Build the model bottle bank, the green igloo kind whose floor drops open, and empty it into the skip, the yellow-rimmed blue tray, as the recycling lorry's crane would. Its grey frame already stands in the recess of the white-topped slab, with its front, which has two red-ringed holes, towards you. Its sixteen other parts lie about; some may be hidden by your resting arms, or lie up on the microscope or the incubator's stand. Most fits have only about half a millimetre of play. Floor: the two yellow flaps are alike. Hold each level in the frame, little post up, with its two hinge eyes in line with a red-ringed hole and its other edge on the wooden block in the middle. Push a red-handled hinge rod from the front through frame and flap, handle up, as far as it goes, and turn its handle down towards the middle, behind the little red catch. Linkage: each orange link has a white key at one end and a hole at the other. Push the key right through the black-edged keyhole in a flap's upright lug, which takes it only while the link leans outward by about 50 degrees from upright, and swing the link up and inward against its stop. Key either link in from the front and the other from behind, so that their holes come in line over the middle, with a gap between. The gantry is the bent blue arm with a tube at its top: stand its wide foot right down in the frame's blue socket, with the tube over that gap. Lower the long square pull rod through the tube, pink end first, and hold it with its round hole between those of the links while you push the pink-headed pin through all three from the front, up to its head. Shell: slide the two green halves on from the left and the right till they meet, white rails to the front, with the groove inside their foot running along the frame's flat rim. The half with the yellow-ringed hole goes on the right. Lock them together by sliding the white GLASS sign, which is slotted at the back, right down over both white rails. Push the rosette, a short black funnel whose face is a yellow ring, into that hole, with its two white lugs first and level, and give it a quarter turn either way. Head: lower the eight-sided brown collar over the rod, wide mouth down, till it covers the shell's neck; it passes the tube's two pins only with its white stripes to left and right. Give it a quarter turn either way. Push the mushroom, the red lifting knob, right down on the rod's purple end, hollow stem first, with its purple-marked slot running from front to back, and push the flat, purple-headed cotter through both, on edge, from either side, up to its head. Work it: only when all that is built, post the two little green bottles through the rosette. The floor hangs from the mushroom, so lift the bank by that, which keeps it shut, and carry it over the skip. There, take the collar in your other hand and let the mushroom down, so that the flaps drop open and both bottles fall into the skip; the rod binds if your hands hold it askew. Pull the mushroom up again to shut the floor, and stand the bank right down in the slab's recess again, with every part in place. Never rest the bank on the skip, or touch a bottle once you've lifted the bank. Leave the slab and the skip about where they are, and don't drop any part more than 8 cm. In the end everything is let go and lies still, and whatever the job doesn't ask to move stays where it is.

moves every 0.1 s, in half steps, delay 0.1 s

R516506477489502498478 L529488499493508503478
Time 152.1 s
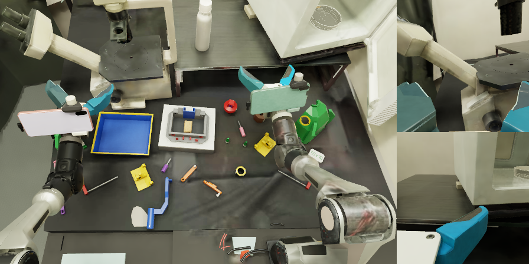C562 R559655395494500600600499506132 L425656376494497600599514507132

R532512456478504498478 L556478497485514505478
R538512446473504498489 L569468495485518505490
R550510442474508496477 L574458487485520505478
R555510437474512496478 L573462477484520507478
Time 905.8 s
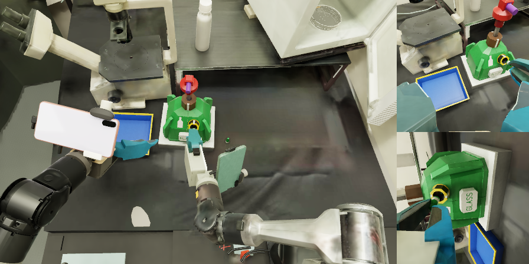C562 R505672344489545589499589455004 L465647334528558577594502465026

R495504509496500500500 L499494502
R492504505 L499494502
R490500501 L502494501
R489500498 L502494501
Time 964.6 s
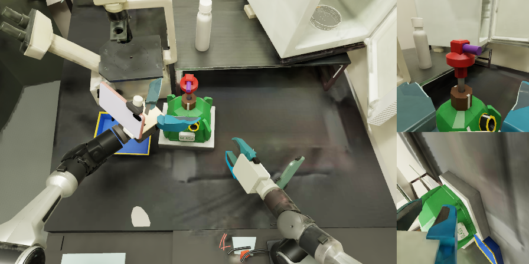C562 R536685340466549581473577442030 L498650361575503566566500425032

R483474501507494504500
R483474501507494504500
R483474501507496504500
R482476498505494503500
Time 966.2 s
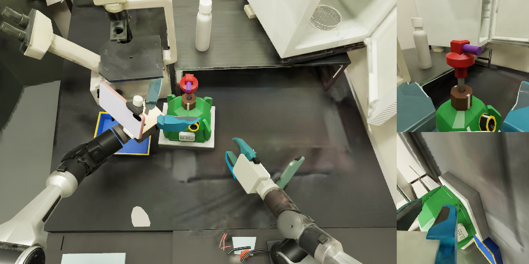C562 R536685340467549581473577442030 L498650361575503566566500425032

R481474500507494504500
R481474500507494504500
R483474501508494502500
R484474499506494501500
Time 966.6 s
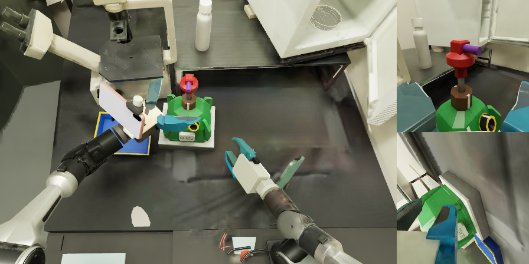C562 R535685340466549581472577442030 L498650361575503566566500425032

R484476499506494501500
R484476499506494501500
R483474501507494504500
R481472500507494504500
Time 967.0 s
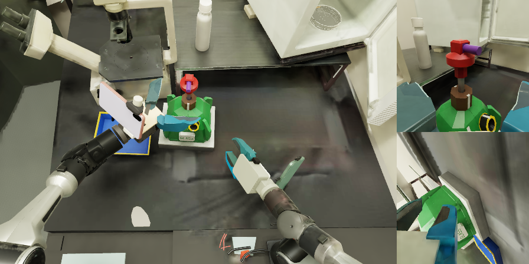C562 R536685340467549581473577442030 L498650361575503566566500425032

R483472501507494504500
R483476501505494503500
R483474501505494503500
R481474500507494504500
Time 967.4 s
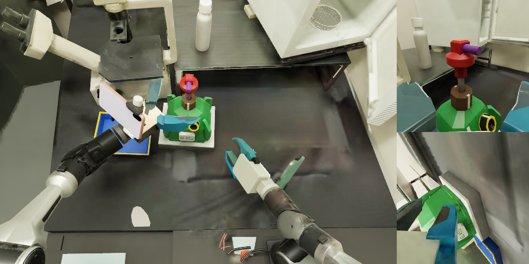C562 R536685340466549581473577442030 L498650361575503566566500425032

R481474500507494504500
R481472500508496502500
R483472501508496502500
R485474502508496502500
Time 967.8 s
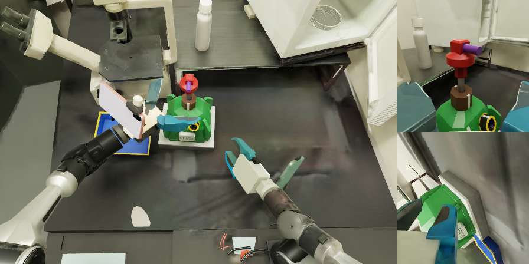C562 R535685340466549580472576442030 L498650361575503566566500425032

R486472503508496502500
R486472503508494502500
R485472502508494502500
R485472502508494502500
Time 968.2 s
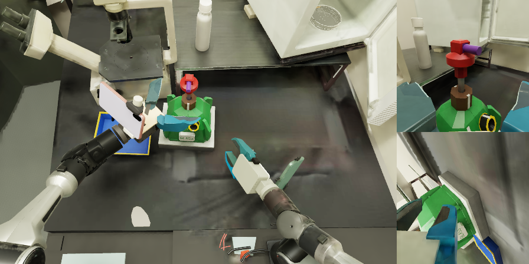C562 R536685340467549581473577442030 L498650361575503566566500425032

R483474501505494503500
R484474499505494503500
R481474500505494503500
R481472500508494502500
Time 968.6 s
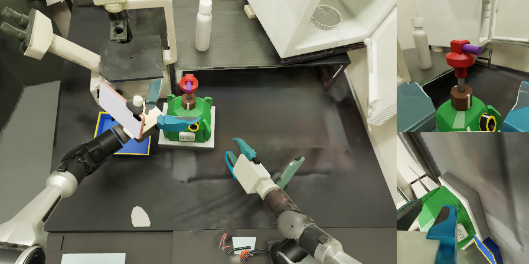C562 R536686340467549580473576442030 L498650361575503566566500425032

R480470502508494502500
R482468503510494504500
R483468504510494504500
R483468504510496504500
